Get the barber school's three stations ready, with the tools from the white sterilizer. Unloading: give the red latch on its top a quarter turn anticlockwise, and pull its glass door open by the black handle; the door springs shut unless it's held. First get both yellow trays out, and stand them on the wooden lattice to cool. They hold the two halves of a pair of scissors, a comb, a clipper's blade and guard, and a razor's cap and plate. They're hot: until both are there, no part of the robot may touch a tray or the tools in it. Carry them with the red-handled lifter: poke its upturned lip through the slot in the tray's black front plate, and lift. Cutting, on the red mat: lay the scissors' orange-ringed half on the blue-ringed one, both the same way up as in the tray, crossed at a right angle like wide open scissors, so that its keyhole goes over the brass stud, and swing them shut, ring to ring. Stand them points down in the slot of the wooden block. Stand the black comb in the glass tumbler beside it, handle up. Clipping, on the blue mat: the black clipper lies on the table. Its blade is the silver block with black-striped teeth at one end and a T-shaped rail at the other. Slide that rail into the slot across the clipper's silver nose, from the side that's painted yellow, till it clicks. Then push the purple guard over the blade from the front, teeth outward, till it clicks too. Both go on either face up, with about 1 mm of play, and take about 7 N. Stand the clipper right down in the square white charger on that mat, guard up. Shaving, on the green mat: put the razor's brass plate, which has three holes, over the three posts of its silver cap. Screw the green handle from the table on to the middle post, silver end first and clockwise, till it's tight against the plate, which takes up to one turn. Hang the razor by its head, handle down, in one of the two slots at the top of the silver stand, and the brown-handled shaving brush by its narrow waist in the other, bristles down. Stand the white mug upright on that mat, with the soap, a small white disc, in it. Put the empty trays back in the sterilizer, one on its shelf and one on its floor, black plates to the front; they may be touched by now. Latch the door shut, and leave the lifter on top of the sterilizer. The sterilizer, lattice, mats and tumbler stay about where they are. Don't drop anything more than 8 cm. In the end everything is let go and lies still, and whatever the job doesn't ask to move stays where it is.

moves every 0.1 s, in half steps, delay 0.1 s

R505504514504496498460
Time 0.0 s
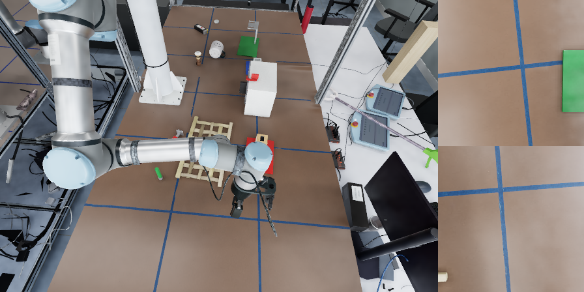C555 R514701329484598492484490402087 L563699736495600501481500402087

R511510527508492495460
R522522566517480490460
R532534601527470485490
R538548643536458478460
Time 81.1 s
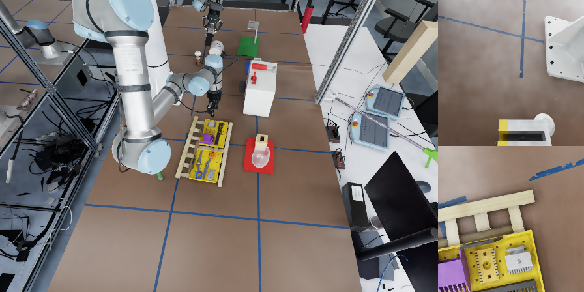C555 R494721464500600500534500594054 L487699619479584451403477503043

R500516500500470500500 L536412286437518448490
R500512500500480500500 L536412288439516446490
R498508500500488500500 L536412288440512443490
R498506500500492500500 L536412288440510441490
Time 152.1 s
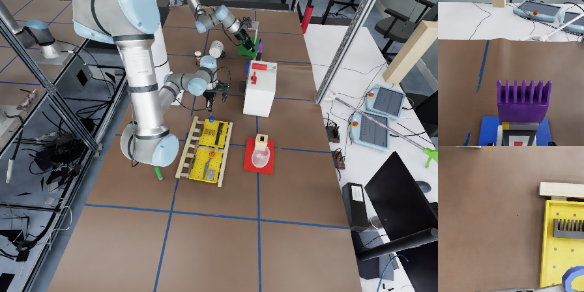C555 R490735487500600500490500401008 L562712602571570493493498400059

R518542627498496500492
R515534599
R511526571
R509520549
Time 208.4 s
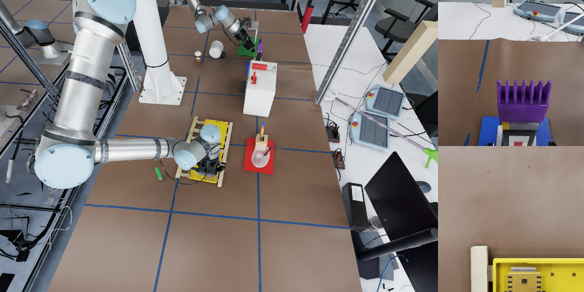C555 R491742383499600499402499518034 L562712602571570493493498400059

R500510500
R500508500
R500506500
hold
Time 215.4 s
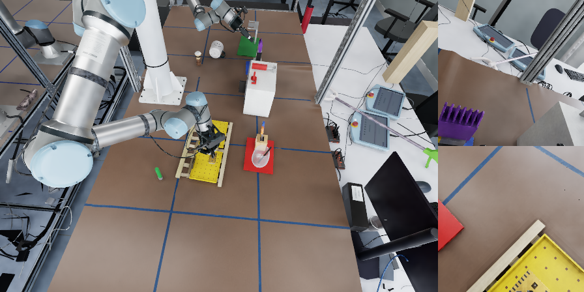C555 R494720398519597483419506442009 L557688585574549454483447417074

R524396646532494501492 L414364382384534503500
R524396646532494501492 L406372378386540507500
R526394646532494501492 L396384379389546513500
R526394646532492499492 L388394378391552514500
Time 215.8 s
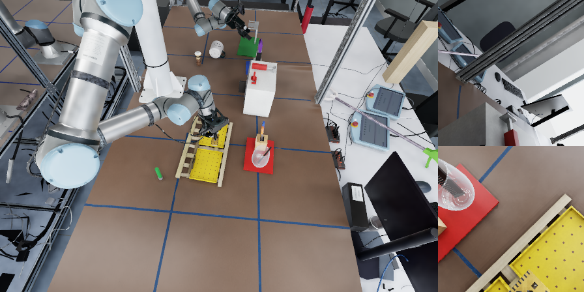C555 R497708415519598497420513441009 L547671570566519427475415454074

R526394646532492499492 L376408377395560518500
R524394646534492499492 L368420376399566520500
R524394646534494501492 L362434377406570521500
R524394646534494501492 L358444379412574522500
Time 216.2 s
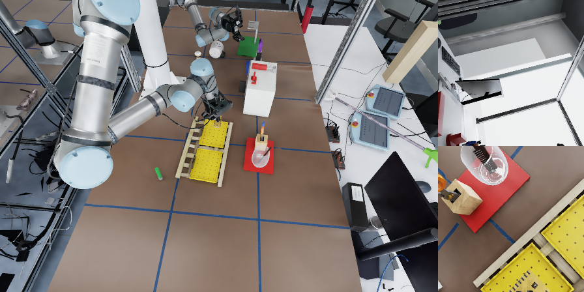C555 R500695433519598511422522441009 L533659555547487413476403502074

R524394646532494501492 L367456394425568519500
R524394646532494501492 L381464407435562516500
R524394646532494501492 L403474427449550513500
R524394646532494501492 L422482441461540510500
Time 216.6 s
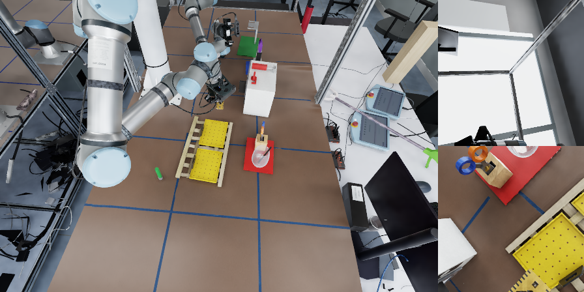C555 R503683451518595525424529443009 L518653542524460411490408538074

R524394646534494501492 L442488457471530507500
R524394646534494501492 L457492468480522506500
R524394644532494501492 L470494477486514503500
R524394644532494501492 L478496484490510503500
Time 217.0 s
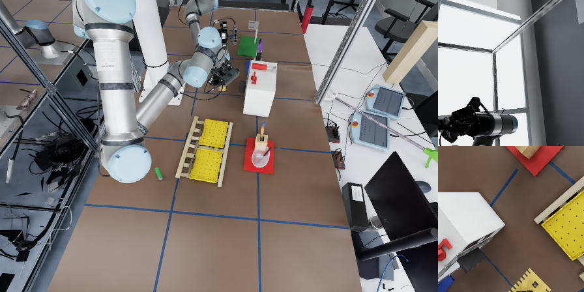C555 R506670468517591538425537445009 L510652536513449415499414552074

R524394644532492501492 L487498489494506503500
R524394646532492501492 L491498495
R526394646532492501492 L496500496
R526394644532494501492 L496500498
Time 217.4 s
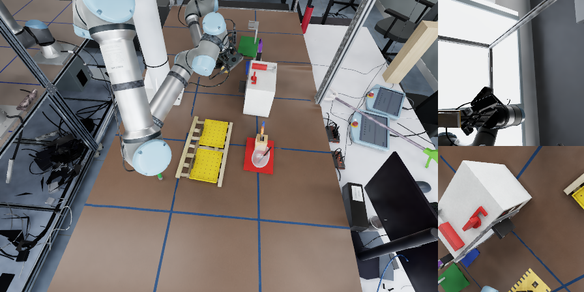C555 R509658486516585550426544449009 L508651535511446416502416554074

R523402634530494501492
R522410623528496501492
R518426601524496500492
R514440581518496500492
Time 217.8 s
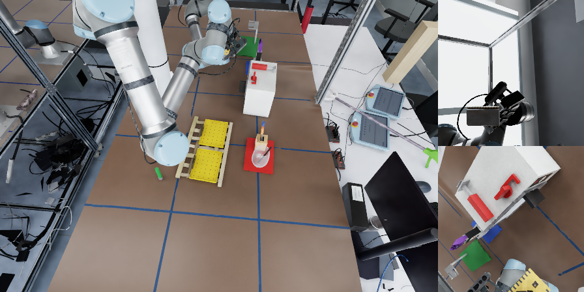C555 R512645504514577562428551453009 L508651535511446416502416554074

R510454559514498501492
R508466543510498501492
R505476530508498501492
R504484522
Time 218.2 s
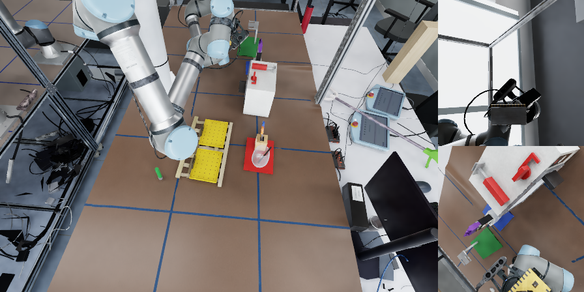C555 R513640510513574566428553455009 L508651535511446416502416554074

R503490514
R503494508
R502496504
hold
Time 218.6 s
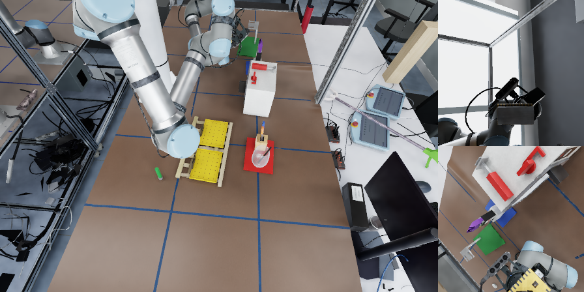C555 R513639512512572568428554456009 L507651535511446416502416554074

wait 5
L505494489
L510488479
L522472452498500500500
L532458431
L533450421496500500500
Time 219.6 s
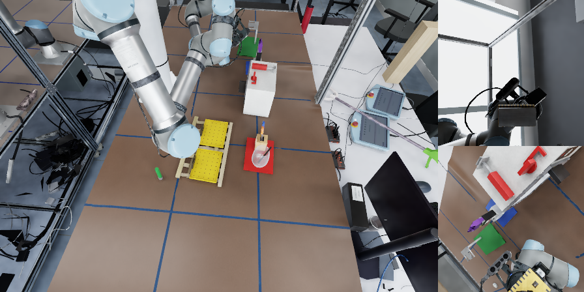C555 R514639512512572568428554456009 L508650532511446417502416555074

L530448417
L523454427
L516460438
L512470453
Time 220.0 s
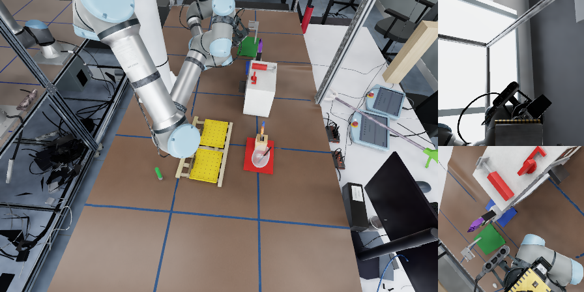C555 R514639512512572568428554456008 L512644523511445417502417556074

L509478465
L506484475
L504488484
L503492490
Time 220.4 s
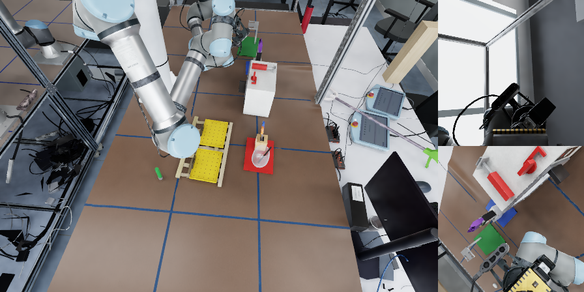C555 R514639512512572568428554456008 L513641518511445417503417556074

L503496494
L504498496
hold
hold
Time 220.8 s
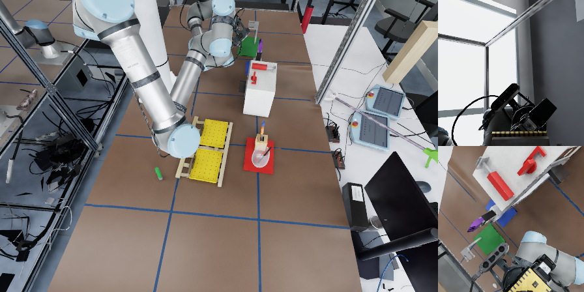C555 R514639512512572568428554456008 L513640517511445417503417556074

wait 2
L502498500500500500460
L500498500500500500460
L500498500500500500460
hold
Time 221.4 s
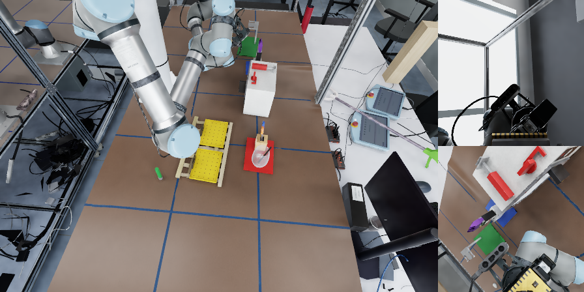C555 R514639512512572568428554456008 L513640517511445417502417556060

L500498502500500500460
L500498500500500500460
L500498500500500500460
R500500500500500500514 L500500502500500500460
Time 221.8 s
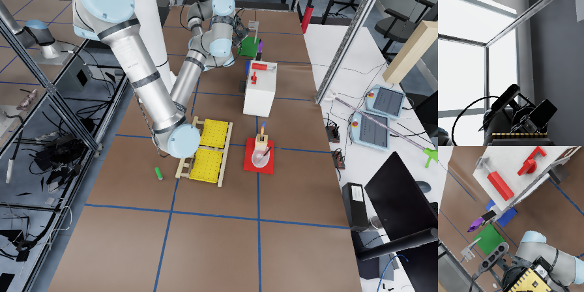C555 R514639512512572568428554456008 L513640517511445417502417556058

R500500500500500500514
R500500500500500500514
R500500500500500500514
R497490490500500500509
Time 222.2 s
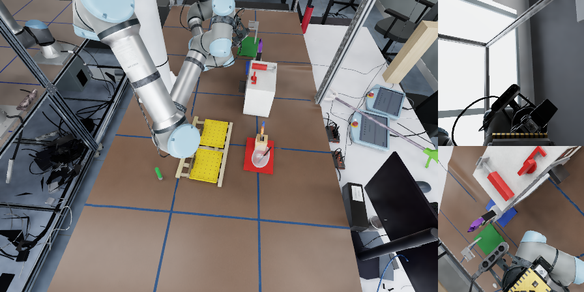C555 R514639512512572568428554456018 L513640517511445417502417556058

R496480480
R494458456500502500500
R494442434498504500500
R511464421495520507500 L503510508502500498490
